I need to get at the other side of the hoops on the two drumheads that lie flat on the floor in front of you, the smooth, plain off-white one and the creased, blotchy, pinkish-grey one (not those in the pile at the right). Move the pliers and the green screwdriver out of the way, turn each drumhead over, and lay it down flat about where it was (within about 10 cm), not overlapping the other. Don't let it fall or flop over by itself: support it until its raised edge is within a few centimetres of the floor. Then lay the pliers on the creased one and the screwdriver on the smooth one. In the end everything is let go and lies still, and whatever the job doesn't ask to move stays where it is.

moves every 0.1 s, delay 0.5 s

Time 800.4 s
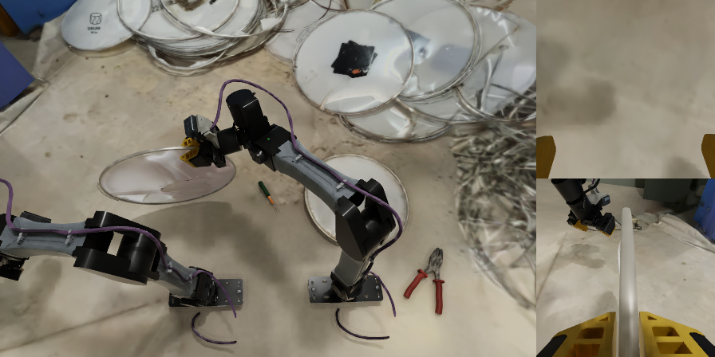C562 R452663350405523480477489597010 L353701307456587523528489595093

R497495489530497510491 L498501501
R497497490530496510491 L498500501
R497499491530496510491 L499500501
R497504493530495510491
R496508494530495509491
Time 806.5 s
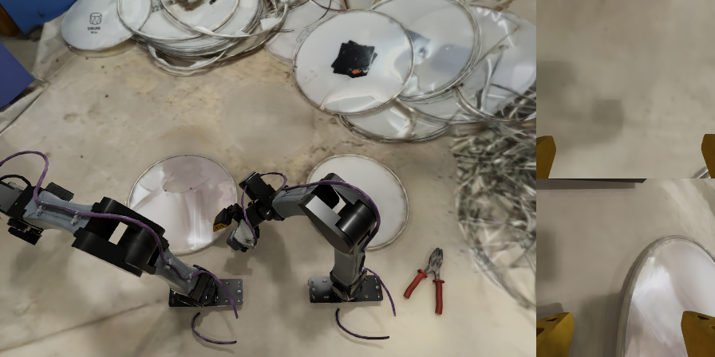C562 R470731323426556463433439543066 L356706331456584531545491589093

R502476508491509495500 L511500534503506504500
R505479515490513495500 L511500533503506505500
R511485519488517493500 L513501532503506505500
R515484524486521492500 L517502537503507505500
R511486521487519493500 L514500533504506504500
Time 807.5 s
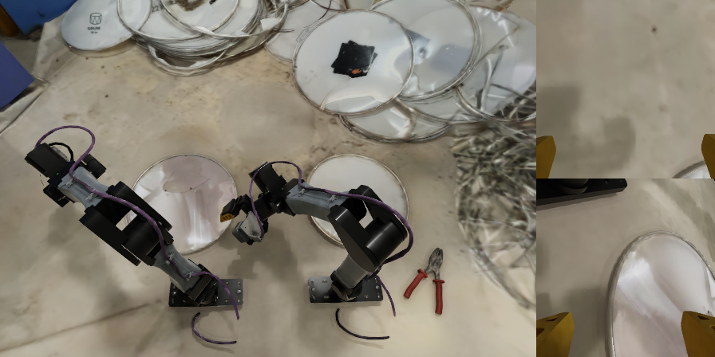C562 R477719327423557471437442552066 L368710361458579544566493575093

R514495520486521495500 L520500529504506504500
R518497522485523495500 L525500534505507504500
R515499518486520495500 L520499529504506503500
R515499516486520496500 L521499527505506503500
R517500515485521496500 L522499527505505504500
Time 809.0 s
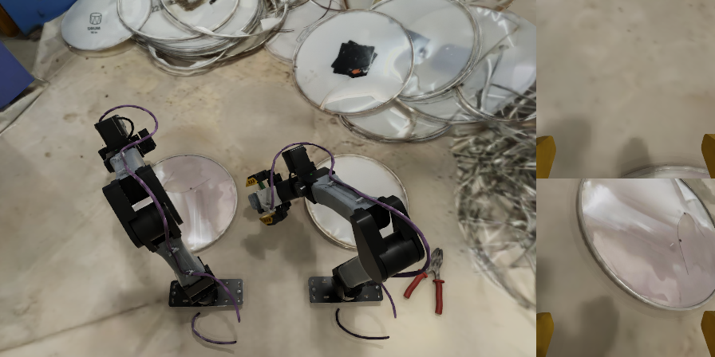C562 R494716345422563498465458584092 L397716392467571562585495552093

R519503508485521500500 L530499519506506502500
R520503508485522500500 L530498518506505502500
R524502511485524500500 L536498520506506502500
R519502509486521500500 L530496518506505502500
R520502507486521501500 L531497516506506501500
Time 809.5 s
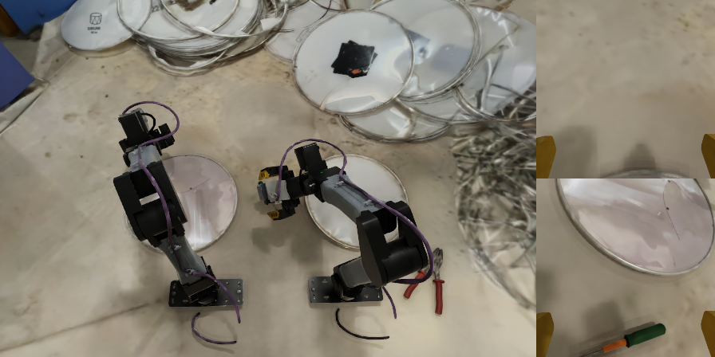C562 R501716350424565507478465591092 L411718400473569567591495542093

R521503507485522501500 L531498515506505501500
R525503508485524501500 L537499516507506501500
R520503507486521501500 L532498514506506501500
R520503505486521502500 L532497513506506501500
R521504505486522502500 L533495512507505500500
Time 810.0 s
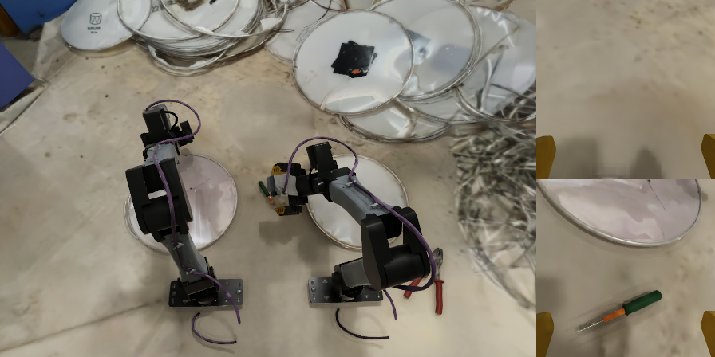C562 R507716353426566514491470595092 L422719405478567571594495534093

R525504506486524502500 L539496512507506500500
R520503505487521502500 L534497510506506500500
R520503505487522503500 L533497509506506500500
R521503504487523503500 L533497508507505500500
R525503505486525503500 L540497508507506500500
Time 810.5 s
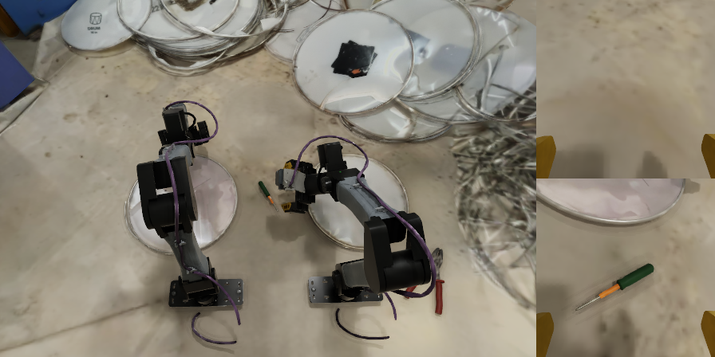C562 R515717355430568521505476597092 L435721409484564575597495525093

R520502504487522504500 L535497507506506500500
R521503504487522504500 L535496506507506499500
R522503503487523504500 L534495505507505499500
R525503503487525504500 L540496503507506499500
R520503501489521504500 L535495504506505499500
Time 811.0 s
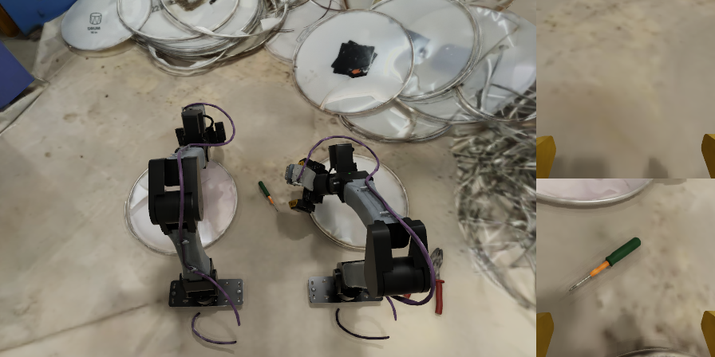C562 R523717357435570529523482595092 L452723412493561579599494514093

R520504501489522505500 L535495502507505498500
R522504500488523505500 L534495501507505498500
R525504501488525505500 L541497498507507498500
R520503501489522505500 L534496500506506498500
R520503500489522506500 L534494498506505498500
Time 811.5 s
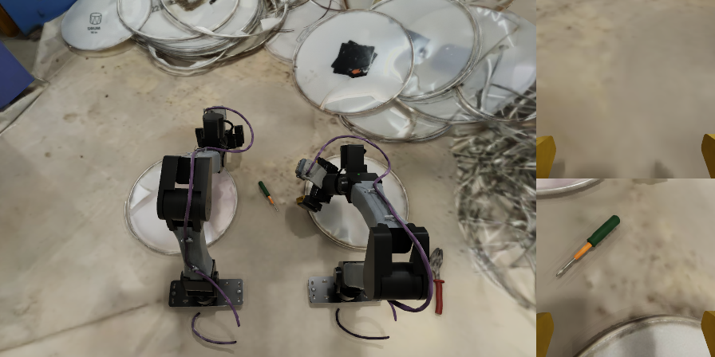C562 R531717359440572536539487591092 L468724412501558581600494503093

R521504499489523506500 L535494497507505498500
R525504499489525506500 L542495494507507497500
R520503499490522506500 L534495496506506497500
R520503499490523506500 L533495495506505497500
R521503498490524506500 L534494493507505497500
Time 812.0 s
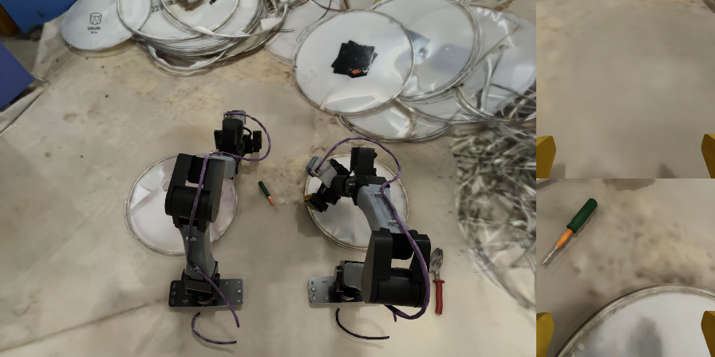C562 R537718359445573540551492585092 L480726411509555583600493494093

R524504497490526507500 L541495489507507497500
R520503498491522507500 L534494492506506497500
R520504497491522507500 L532493491506505496500
R521504496491523507500 L532492490506505496500
R524504495490526507500 L538494485506506496500
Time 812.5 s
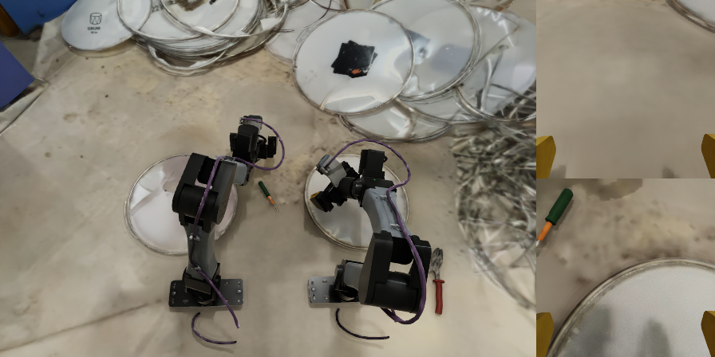C562 R545719359452575545566497575092 L495727407518552584598492484093

R519503496491523507500 L533495488505506496500
R519503496492523507500 L531495487505506496500
R521504494492524507500 L531494486506505495500
R525504493491526508500 L536494482506506495500
R519503495492523507500 L530493486505505496500
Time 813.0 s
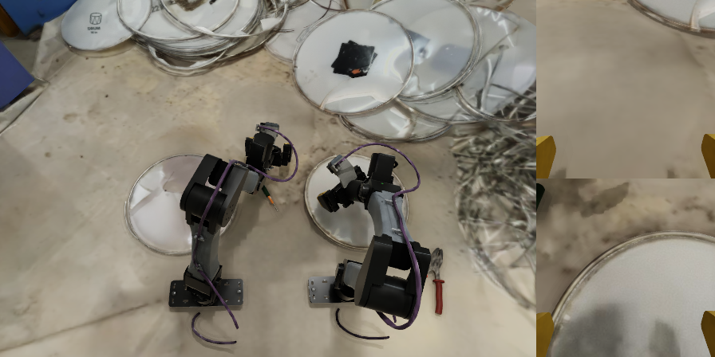C562 R551719358457576549577501564092 L508728402526549583596491475093

R521504494492525508500 L529493485505505495500
R524504491492528508500 L528492484506505495500
R523504492493527508500 L523493487505504495500
R525505490492529509500 L524494485504505496500
R527505488492531509500 L521492487504504495500
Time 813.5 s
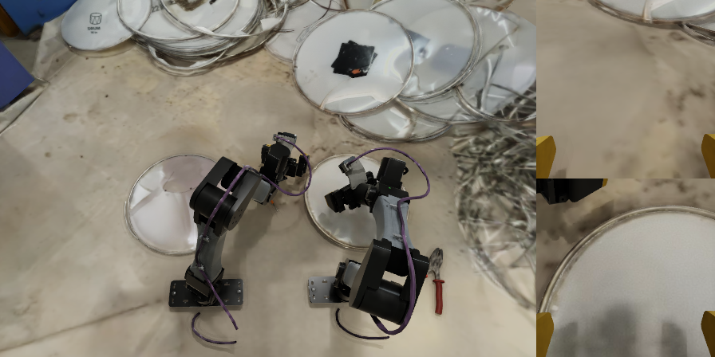C562 R558720356465578552586506550092 L522729395536547581593490464093

R532506484492534510500 L517492490504503495500
R532506482492536510500 L515493492504502496500
R531506481493536511500 L510493497503501496500
R529506481493536511500 L506493500503500497500
R528507479493536511500 L504493502503499497500
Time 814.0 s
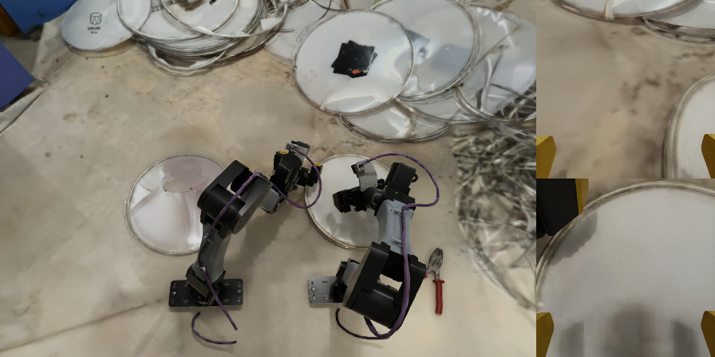C562 R567721353474580555595511529092 L532730387544543579589489456093

R527507479494536511500 L503493502503499497500
R525507479495535511500 L503493501502499497500
R522506480495533510500 L504493501502500497500
R516504486496527508500 L504493501502500498500
R513504488497525508500 L504494501502500498500
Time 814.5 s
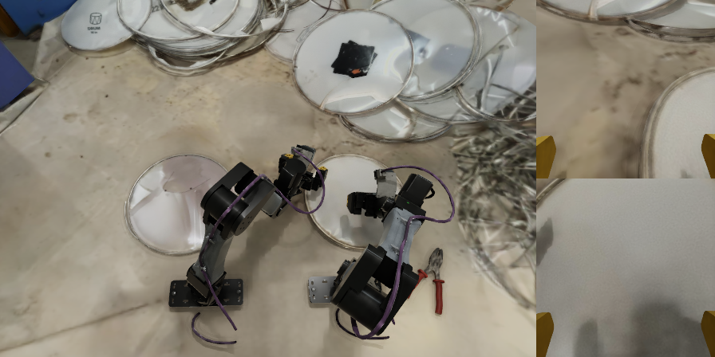C562 R577722347486582556599517499092 L535730385547542578588489454093

R512504488498523508500 L504493501502500498500
R512504488498523508500 L504493501502500498500
R512504489498521507500 L504493501502500498500
R511503490498520507500 L504493501502500498500
R509503491498519506500 L504493501502500498500
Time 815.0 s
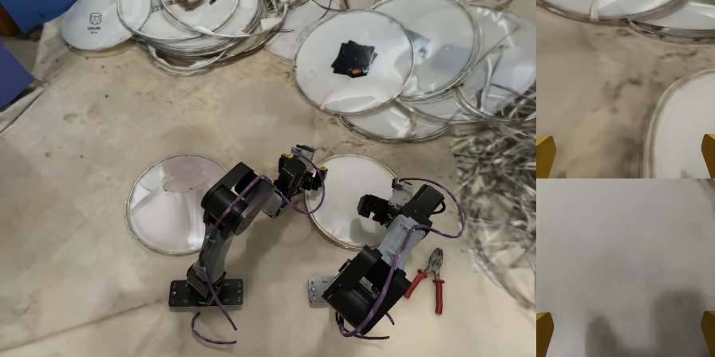C562 R584723340497584555594521473092 L535730385546542578588489454093

R508503493499518506500 L504493501502500498500
R507503494499517505500 L503493501502500498500
R508503494499517506500 L502494502502499498500
R509502494499517505500 L501495502
R508502494499515505500 L501496502
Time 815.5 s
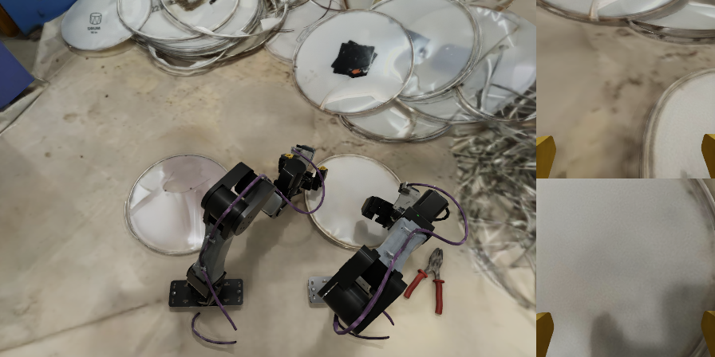C562 R587724337501585553589523461092 L535730385546542578588489454093

R507501496500514505500 L501497501
R506501496500513505500 L501497501
R505501497500513505500 L501498501
R505501498500512505500 L501498501
R505501498500512504500 L501498501
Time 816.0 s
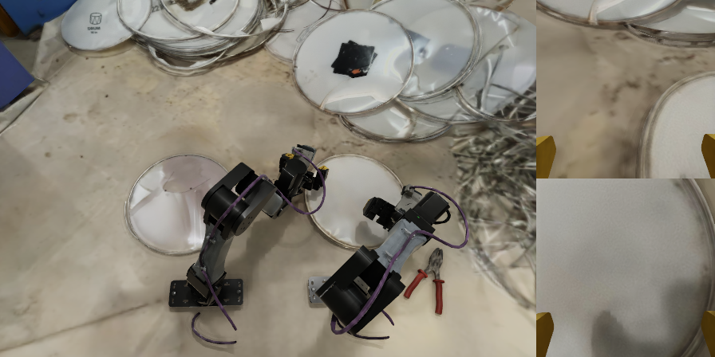C562 R588724336503585552586524456092 L535729385547540579588488454093

R505501498500512504500 L501498501
R505501498500512504500 L501498501
R505501498500512504500 L501498501
R505501498500512504500
R504501498500512504500
R504500499500510504500
R503499500501508503500
R503499501501507503500
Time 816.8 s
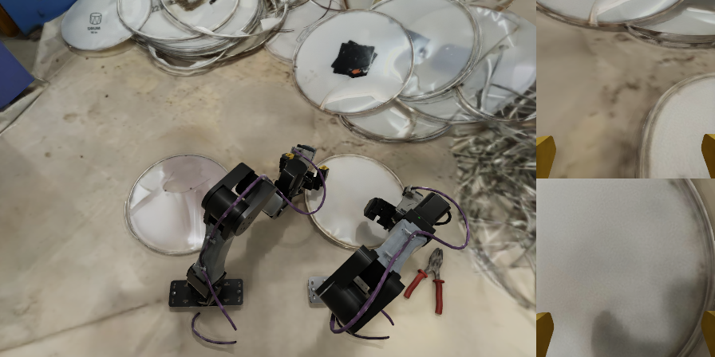C562 R588724335503585552586524455092 L535728385546540579588488454093

R503499501501506502500
R503499501501506502500
R503499501501505502500
R503499501501505502500
R503499501501505502500
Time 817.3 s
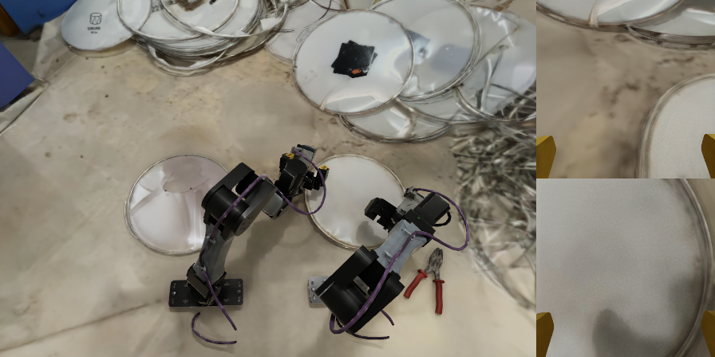C562 R589725335505586551583525450092 L536728385546540579588488454093

R503499501501505502500
R503499501501505502500
R503499501501505502500
R502499501501505502500
R502499501501503501500
R502499502
R502499502
R502499502
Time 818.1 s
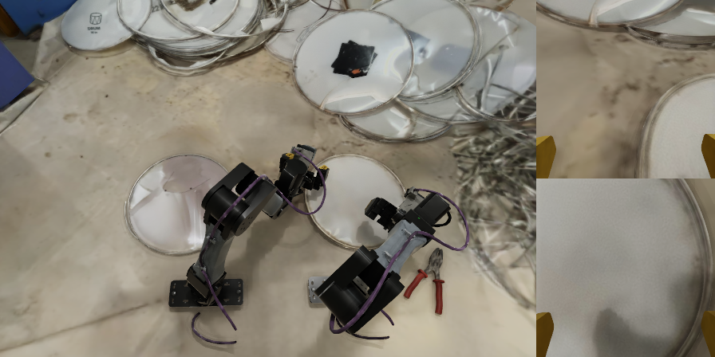C562 R589725335505586551582526449092 L536728385546540579588488454093

R502499502
R508491505504500497500 L505489501501499499500
R514483508508500494500 L510478501502497498500
R523482512513499491500 L518483499501495498500
R527482516516497488500 L520493497500493500500
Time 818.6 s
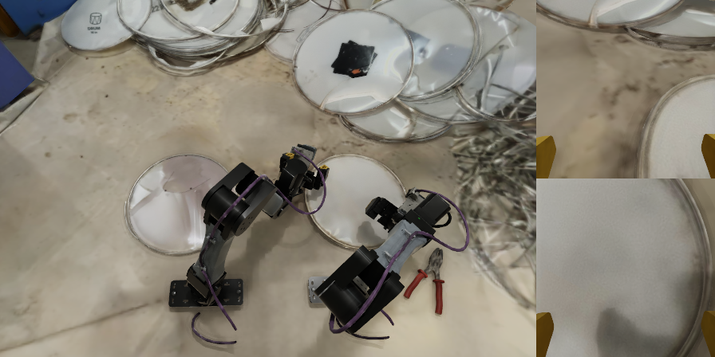C562 R589725335505586551580527446092 L536728386547539579588488454093

R522485517515495489500 L512501497498493501500
R517493515513494491500 L503512498496493503500
R512500513511494494500 L495522499494494505500
R511502511510494495500 L494525498494495506500
R510500511509494494500 L497522497495496506500
R509497510508494494500 L498517497496497505500
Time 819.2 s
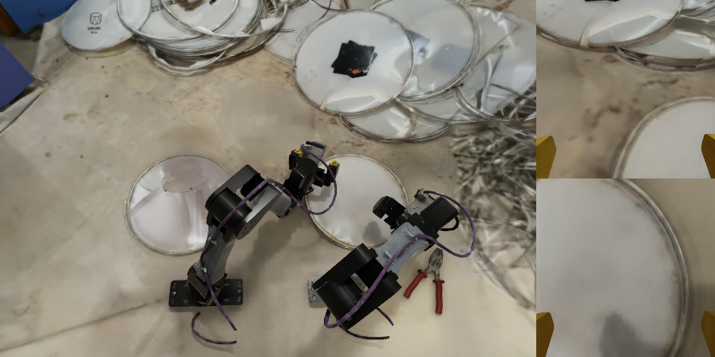C562 R596722335513581557579526445092 L544721386546533582589486456093

R507498509507494495500 L498515497496498505500
R506500508507494496500 L497515498496498505500
R505503507507494497500 L497517498496498505500
R503503507506495497500 L497517497495499505500
R502500507505495497500 L497517496495499505500
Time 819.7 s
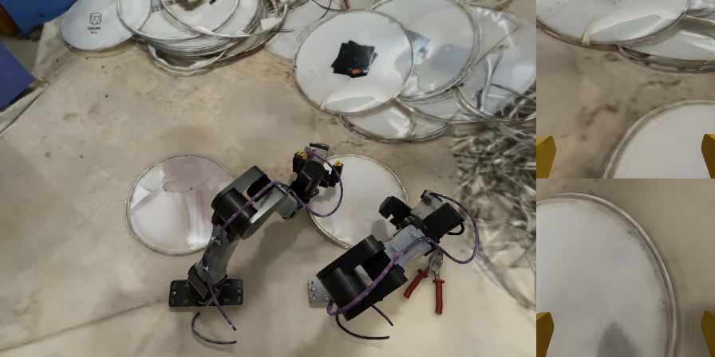C562 R601723337516575564581527448092 L545724386542534584591486461093

R500497507505495497500 L496514497496499505500
R499496506504495498500 L496513497496499505500
R498497506503495498500 L496513497496500505500
R498498505503496499500 L496513497496500505500
R498498505503496499500 L496513497496500504500
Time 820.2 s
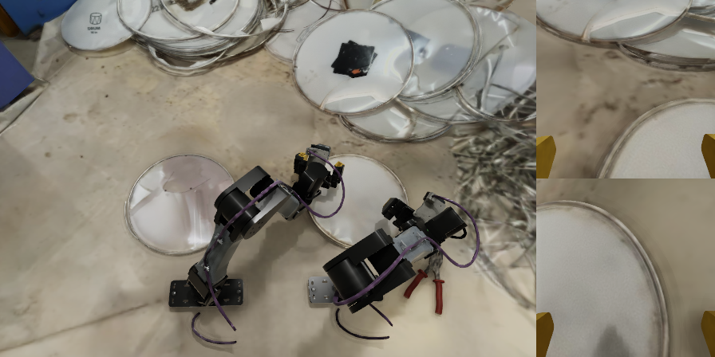C562 R603725338517572567582527450092 L546725386540534585592486462093

R498498505503496499500 L496513497496500504500
R498498505503496499500 L496513497496500504500
R498498505503496499500 L496513497496500505500
R498498505503496499500 L496513497496500505500
R498498505503496499500 L497512498497500504500
R498499503502497499500 L497510498497500504500
R499500502 L497509498497500503500
L497509498498500503500
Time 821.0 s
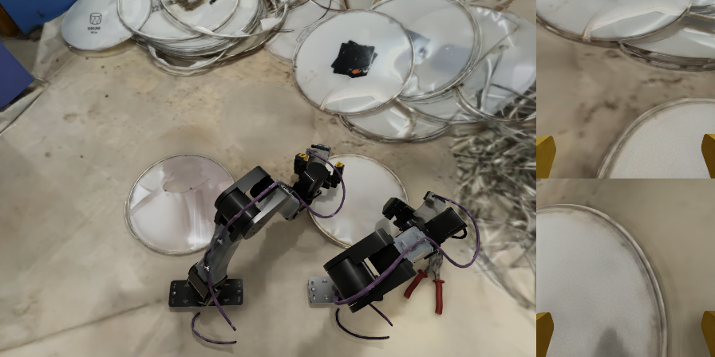C562 R604725338517571568583527451092 L546725385540535585592486463093

L497508498498500503500
L497508498498500503500
L497508498498500503500
L497508498498500503500
L497508498498500503500
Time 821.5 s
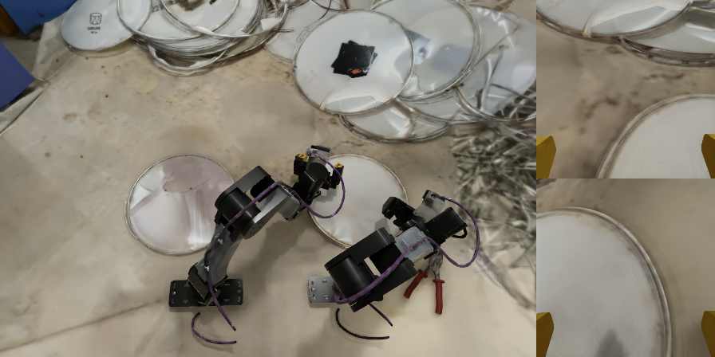C562 R603724340516569571585527455092 L546726385539536585592487463093

L497508498498500503500
L498507498498500503500
L498506499
L499504499
L499502500
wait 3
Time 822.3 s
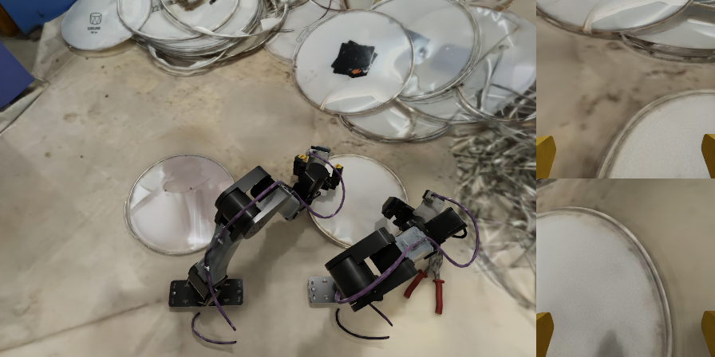C562 R603725340516569571585527455092 L545727385539538584592488463093

R500506495500500501500 L499506500
R500512491499501501500 L498513499499500501500
R500517494 L500517500
R500517500499500501500 L501517502
R502513504 L503511504501500499500
R504509505 L505503505502500497500
R504506505 L507494507503500495500
